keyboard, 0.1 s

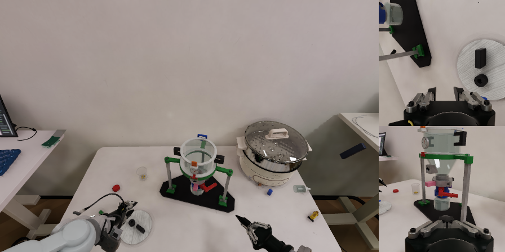R 173 696 291, -61 26 75, 77 0 63, 0. L -239 739 351, 21 72 66, -42 68 -60, 35. Camera 833, -1 65 76, 100 1 0

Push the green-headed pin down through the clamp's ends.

L> a16 f4 k2 j2
